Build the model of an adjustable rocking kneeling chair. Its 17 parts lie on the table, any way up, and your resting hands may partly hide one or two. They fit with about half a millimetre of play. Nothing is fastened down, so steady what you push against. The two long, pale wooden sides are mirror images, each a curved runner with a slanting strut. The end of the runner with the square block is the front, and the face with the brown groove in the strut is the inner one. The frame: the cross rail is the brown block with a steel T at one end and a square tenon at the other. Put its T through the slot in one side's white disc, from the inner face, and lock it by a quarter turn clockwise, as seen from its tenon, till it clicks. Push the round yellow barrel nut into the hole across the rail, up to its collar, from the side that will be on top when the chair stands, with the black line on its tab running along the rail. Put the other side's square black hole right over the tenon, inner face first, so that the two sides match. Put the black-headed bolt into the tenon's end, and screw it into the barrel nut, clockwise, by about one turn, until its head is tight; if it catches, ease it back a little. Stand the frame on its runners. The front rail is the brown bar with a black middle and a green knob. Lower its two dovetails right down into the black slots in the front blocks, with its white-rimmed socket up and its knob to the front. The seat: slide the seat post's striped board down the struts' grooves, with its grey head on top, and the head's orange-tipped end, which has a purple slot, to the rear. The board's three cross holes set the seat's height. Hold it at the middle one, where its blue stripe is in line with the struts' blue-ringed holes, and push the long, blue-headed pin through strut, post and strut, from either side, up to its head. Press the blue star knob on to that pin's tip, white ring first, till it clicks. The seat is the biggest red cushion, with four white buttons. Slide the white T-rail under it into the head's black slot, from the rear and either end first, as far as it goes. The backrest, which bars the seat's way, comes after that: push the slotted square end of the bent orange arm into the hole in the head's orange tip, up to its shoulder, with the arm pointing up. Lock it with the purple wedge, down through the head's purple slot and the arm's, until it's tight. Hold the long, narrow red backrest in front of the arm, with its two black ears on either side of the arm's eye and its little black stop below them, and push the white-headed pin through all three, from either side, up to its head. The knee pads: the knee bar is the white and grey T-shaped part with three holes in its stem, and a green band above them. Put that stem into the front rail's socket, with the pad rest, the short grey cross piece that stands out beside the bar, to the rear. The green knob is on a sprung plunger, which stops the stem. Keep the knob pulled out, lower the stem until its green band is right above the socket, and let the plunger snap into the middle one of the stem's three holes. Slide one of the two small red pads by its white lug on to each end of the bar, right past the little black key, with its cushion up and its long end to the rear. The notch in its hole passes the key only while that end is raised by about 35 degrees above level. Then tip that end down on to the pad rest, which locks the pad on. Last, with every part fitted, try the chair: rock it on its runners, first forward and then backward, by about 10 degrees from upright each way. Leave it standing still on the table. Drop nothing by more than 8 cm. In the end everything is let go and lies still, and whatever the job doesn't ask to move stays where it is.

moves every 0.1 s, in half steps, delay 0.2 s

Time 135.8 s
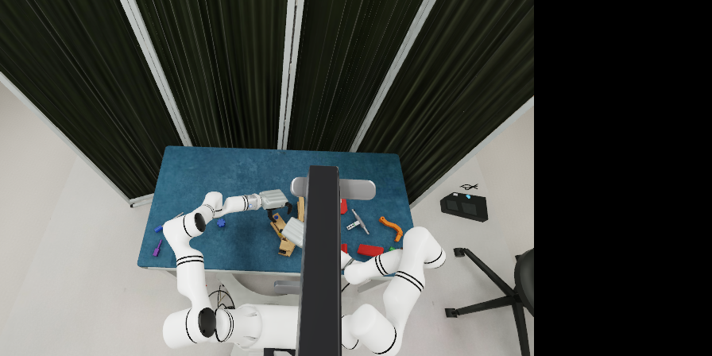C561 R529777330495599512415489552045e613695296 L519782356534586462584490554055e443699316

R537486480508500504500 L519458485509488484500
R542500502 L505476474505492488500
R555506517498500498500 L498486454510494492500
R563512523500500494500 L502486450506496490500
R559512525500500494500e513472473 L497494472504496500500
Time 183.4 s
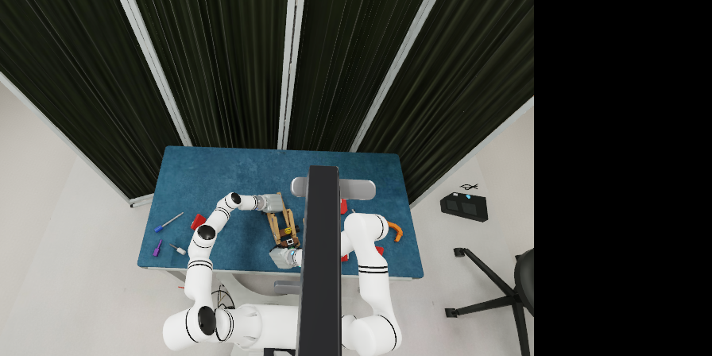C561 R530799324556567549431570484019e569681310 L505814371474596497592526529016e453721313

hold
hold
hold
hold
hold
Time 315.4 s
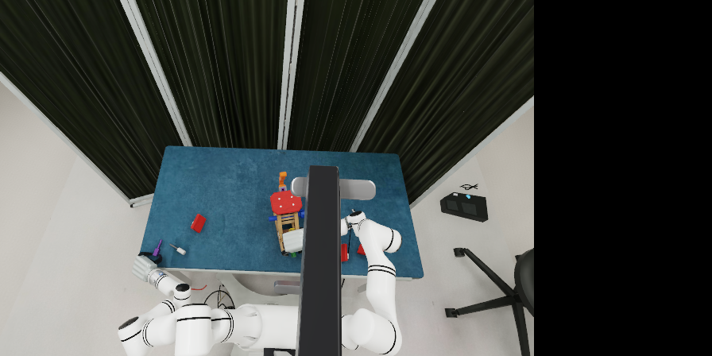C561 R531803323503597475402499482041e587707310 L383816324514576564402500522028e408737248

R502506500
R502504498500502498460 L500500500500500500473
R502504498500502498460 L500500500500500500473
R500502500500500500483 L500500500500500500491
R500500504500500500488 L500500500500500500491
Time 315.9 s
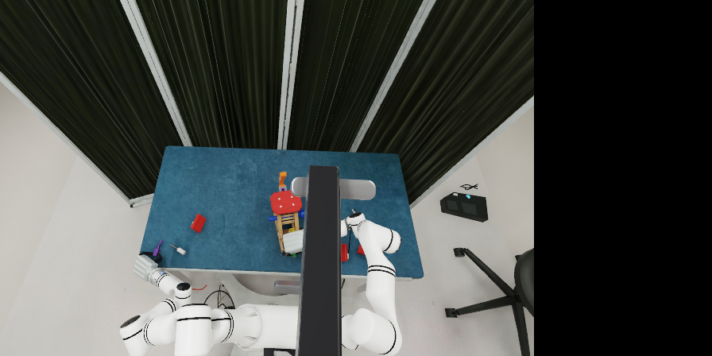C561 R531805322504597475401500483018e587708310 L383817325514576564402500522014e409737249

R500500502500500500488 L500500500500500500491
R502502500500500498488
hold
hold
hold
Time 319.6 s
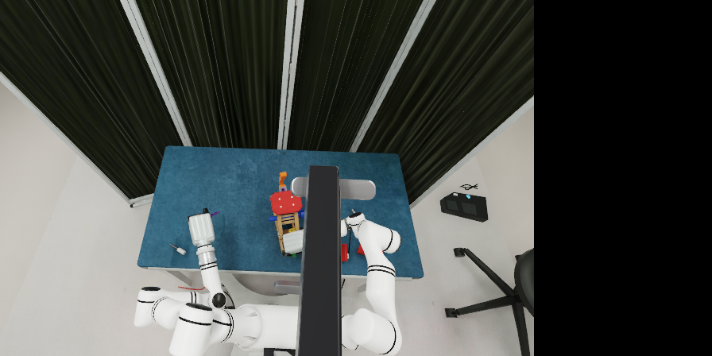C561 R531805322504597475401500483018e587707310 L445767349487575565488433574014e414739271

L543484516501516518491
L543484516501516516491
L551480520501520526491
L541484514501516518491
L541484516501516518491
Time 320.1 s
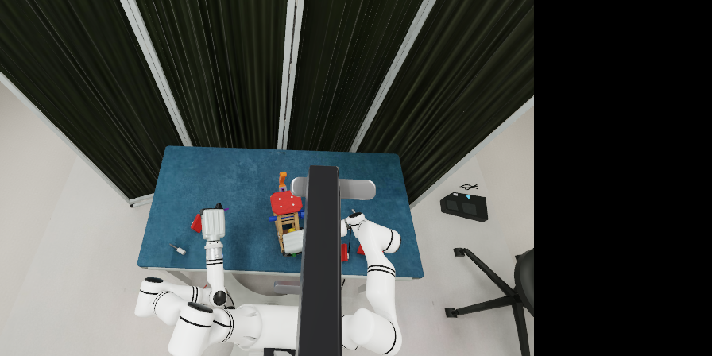C561 R531805322504597475401500483018e587707310 L457763354483571568512433573014e414737278

L553480521499520526491
L543484516501516516491
L539484516501516516491
L549480522501520526491
L541482516501516518491
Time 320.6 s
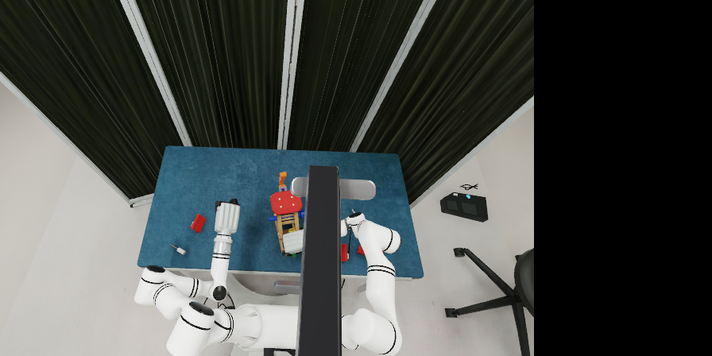C561 R531805322504597475401500483018e587707310 L467760358481568571533437570014e415732286

L541484516501514518491
L551480522501518526491
L541482516501516516491
L539482516501516518491
L551480522499520526491
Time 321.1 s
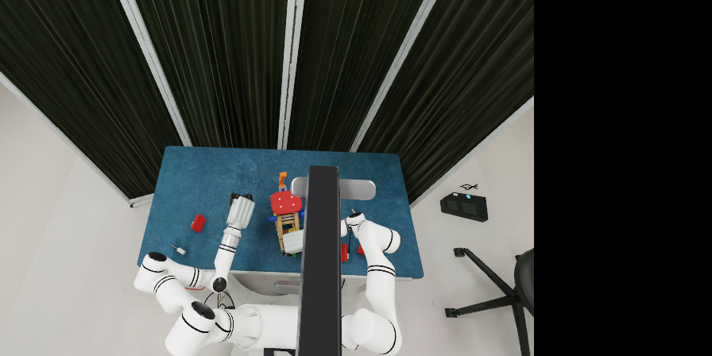C561 R531805322504597475401500483018e587707310 L479755363480564574554444563014e417724294

L543482516501516518491
L539484516501514518491
L551482522501518526491
L541480516501516518491
L541482516501516518491
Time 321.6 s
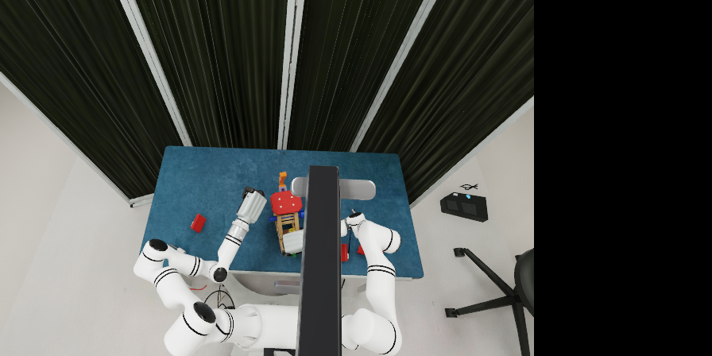C561 R531805322504597475401500483018e587707310 L490751367479559578573457553014e419714301

L551480524501520526491
L541480516501514518491
L539482516501514518491
L551482522501520526491
L539480518503516518491
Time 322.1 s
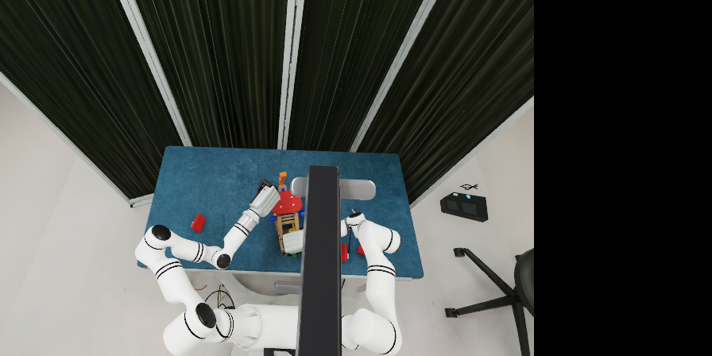C561 R531805322504597475401500483018e587707310 L501747371480557580586470542014e424702308

L539498516501516518491
L551514522499520526491
L539506514501514518491
L529516511501510514491
L529528513501510516491
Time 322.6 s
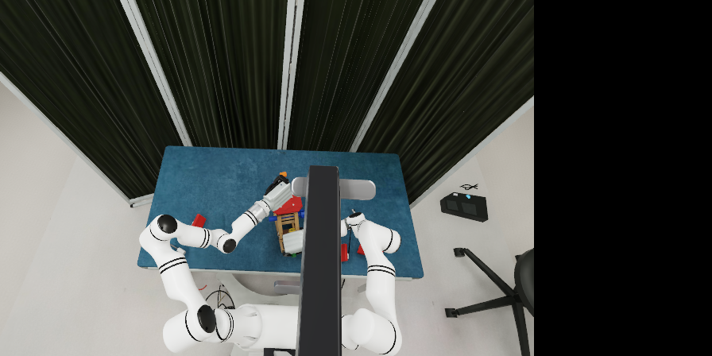C561 R531805322504597475401500483018e587707310 L512746376483552584595486528014e431692312

L533530510501512516491
L526524507501510512491
L518518505500508508491
L512518503500506506491
L506518504
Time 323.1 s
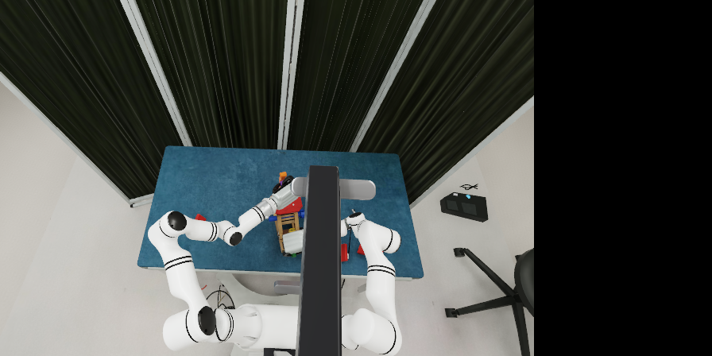C561 R531805322504597475401500483018e587707310 L519752379485550585598496520014e437692314

L506516504500502504491
L506514502
L504514502500502502491
L504516502498502502491
L502512504
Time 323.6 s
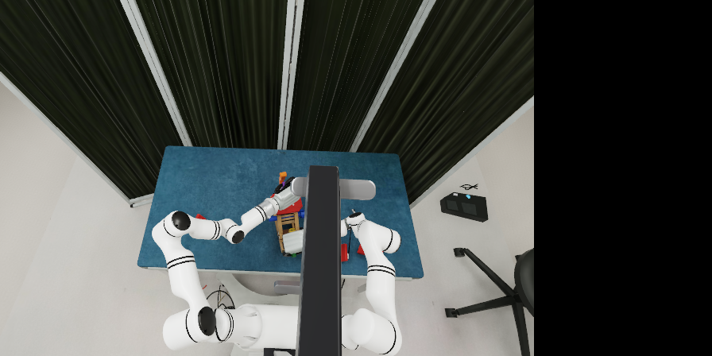C561 R531805322504597475401500483018e587707310 L520756379485549586598498518014e438693314

L500506502
hold
hold
hold
L498506498
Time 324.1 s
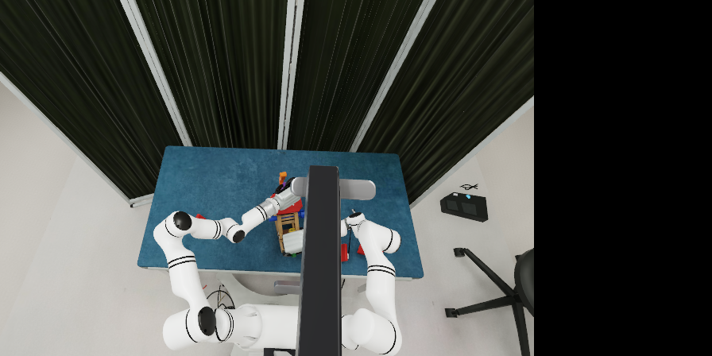C561 R531805322504597475401500483018e587707310 L521757380485550585598499518014e438695315

L498510498500502500491
L498512500
L498510500
L500510500
L498510502
L498512502
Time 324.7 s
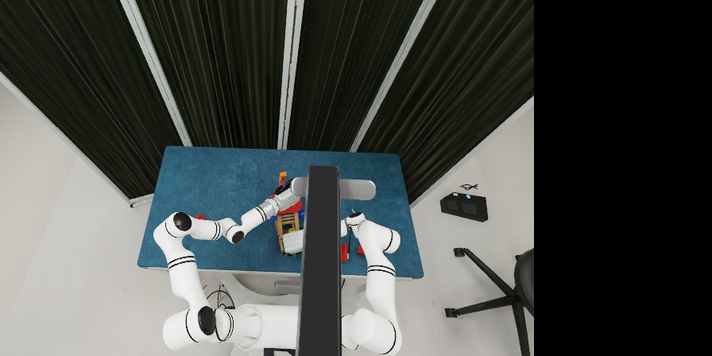C561 R531805322504597475401500483018e587707310 L520759380486550585599499517014e438697315

L498514502
L500510500
L498510502
L498512502
L498512502
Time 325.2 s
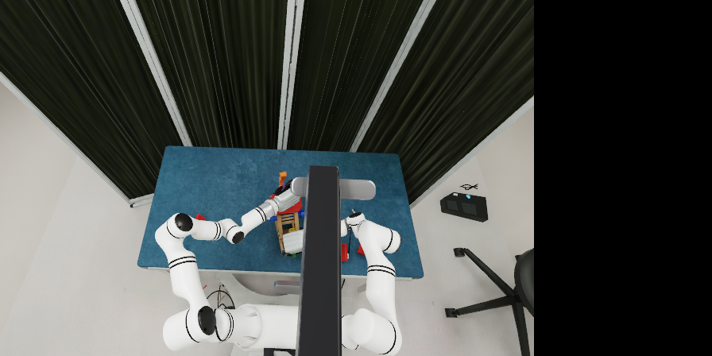C561 R531805322504597475401500483018e587707310 L520762380486550585599499517014e438699315

L500512502
L498514502
L498512502
L500512502
L500514502
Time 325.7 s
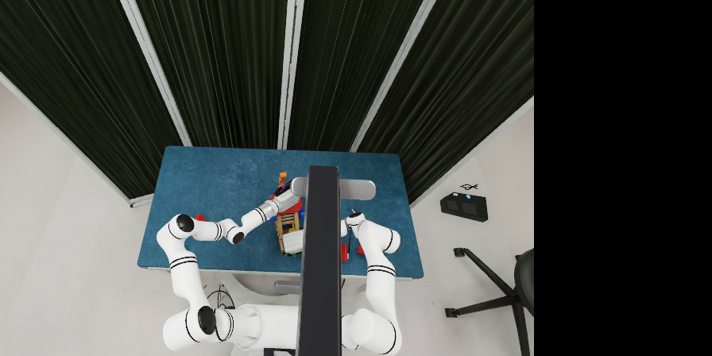C561 R531805322504597475401500483018e587707310 L520765381486550586599499517014e439701315

L498514502
L498512500
L500510500
L500510500
L500510500
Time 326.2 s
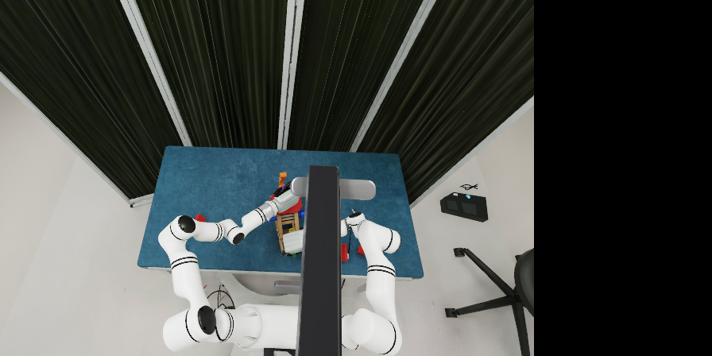C561 R531805322504597475401500483018e587707310 L520767382486550586599499517014e439704315

L498510500
L498512500
L498514500
L498516498
L498516498
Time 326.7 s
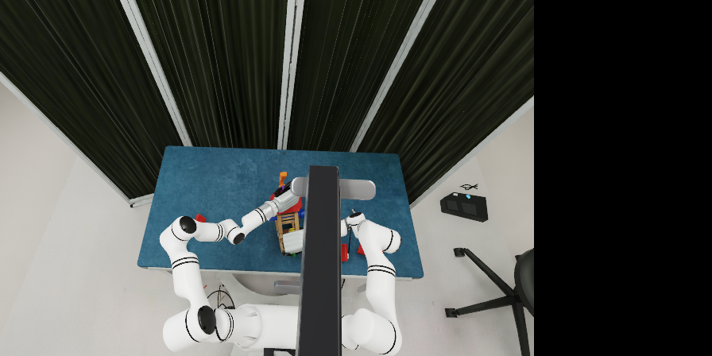C561 R531804323504597475401500483018e587707310 L520768382486549586599498517014e440705315

L498518496
R502504498 L498516496
R502504498 L498514494
R502504498 L498514494
R502504498 L498514494
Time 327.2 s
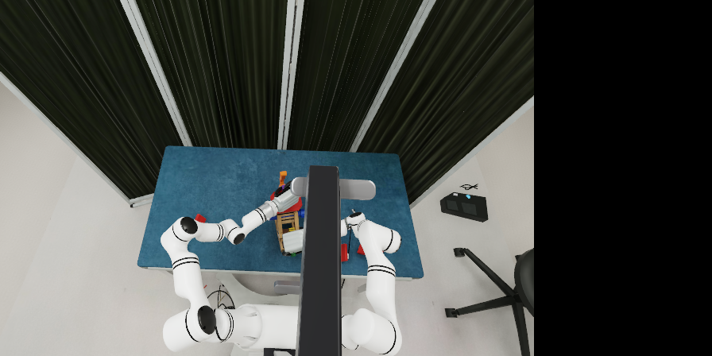C561 R531804323503597475401499484018e587707310 L520769383486548586599498517014e440706315

R502504498 L498514494
R502504498 L498514494
R502504498 L498514494
R502504498 L498514494
R502504498 L498516494
R502504498 L496520494
R502504498 L496522494
R504506498 L496524494
R504506498 L496524494494500502491
R504506498 L500500500500500500491
R504506498
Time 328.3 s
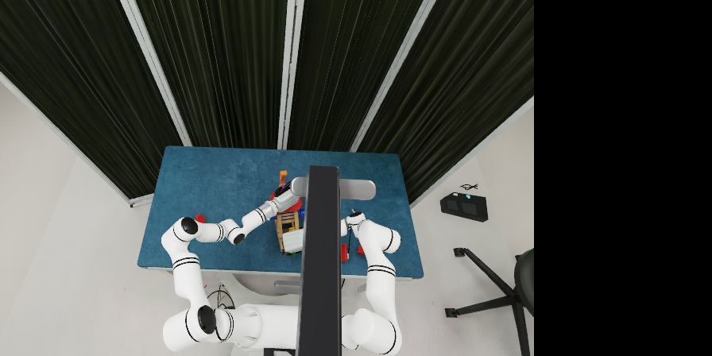C561 R530804323503597475401499484018e587707310 L520769383487548587599497517014e440707314

R504506498
R504506498
R504506498
R502506498 L498502500498500500534
R502506498 L498502500498500500534
R504506498 L498502500500500500521
L498500500500500500506
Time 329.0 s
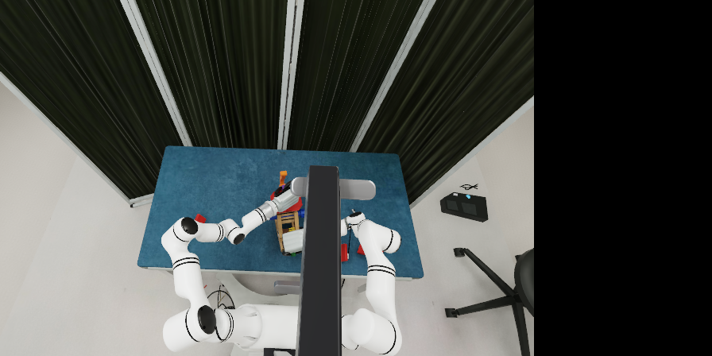C561 R531805323504597475401500483018e587707310 L520769383487548587599497516033e440707314

hold
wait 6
L503482484
L504462468
R498500500500500502535 L508452458
R498500500500500502535 L506450458
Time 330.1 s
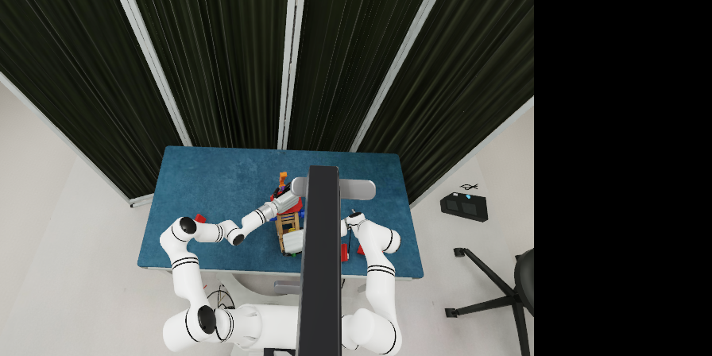C561 R531805323504597475401500483018e587708310 L521767379487548586599498516035e439705314

R498500500500500500522 L499460448500496496500
R496496496500500500506 L491466442502494496500
R496496496 L466492454500492494500
R496494498 L442510469500488490500
R496496500 L439514481502488492500
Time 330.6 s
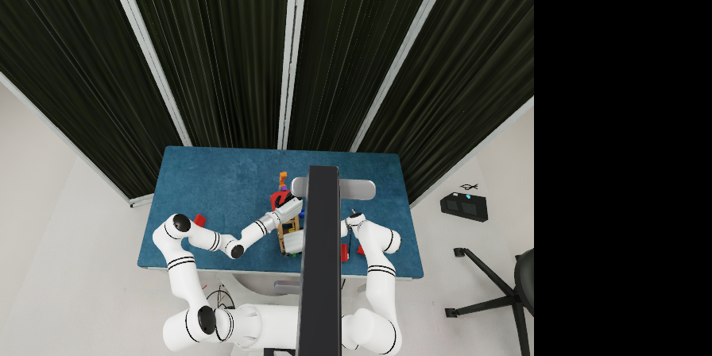C561 R532805322505597475401501484040e587707310 L517759365485548586598495520035e434701313

R494480504 L445516477502490492500
R492462508 L439518477504488492500
R492452510 L433524477502488490500
R500452508 L435522477502488490500
R508452506 L433520477504488492500
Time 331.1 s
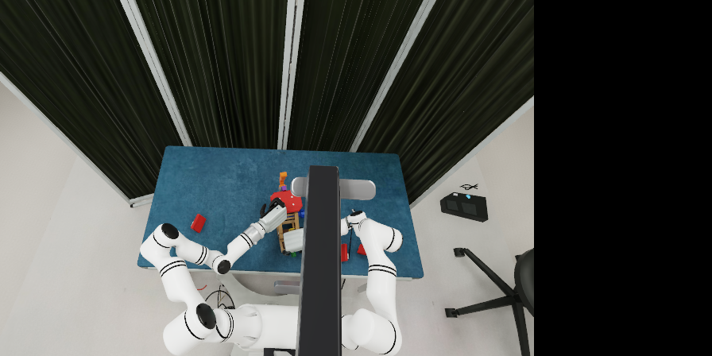C561 R532799324505597475401501484041e588702310 L502764359481549585595487529036e424709306

R512452505 L433520475504488490500
R522460503500500500527 L433522477502488490500
R530464503500502500527 L435522477502488490500
R534468500500506500515 L435520477504488490500
R534482506502514498500 L435520475504488492500
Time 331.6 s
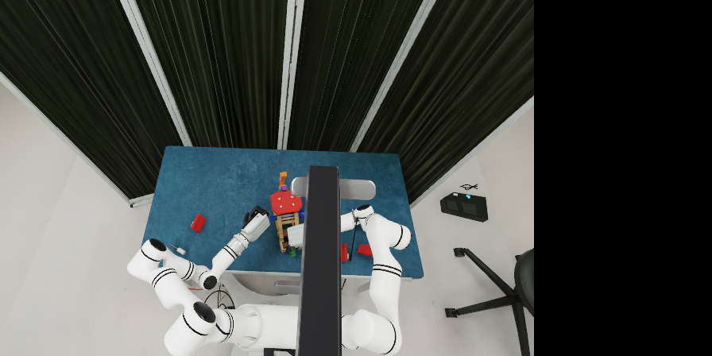C561 R538790326505597476401501485063e591694309 L485769353476550584590478538036e415716296

R533496512502520496500 L433520477504488492500
R533502516502522494500 L435520477502488490500
R533504516504524494500 L435522475502488492500
R531506517504526494500 L435522475502488492500
R531506517502526496500 L435522475502486492500
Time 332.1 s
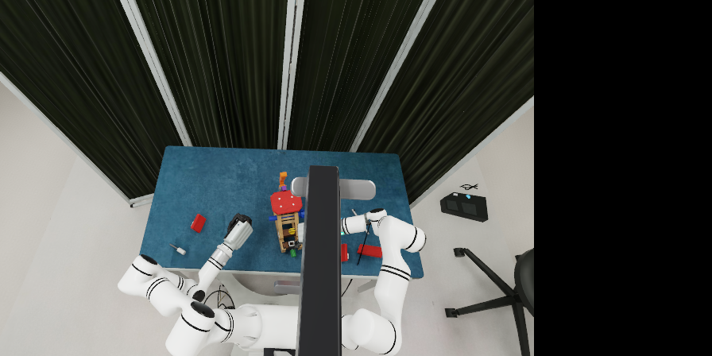C561 R546790329506597477400506501064e597689306 L470774348472550582584472546036e410721287

R529504519504524496500 L437524475500486494500
R531506519504526494500 L441528473498486496500
R527506519504526494500 L441528473498486498500
R529506519504526496500 L445532473494484500500
R529506519502526496500 L445536471492482504500
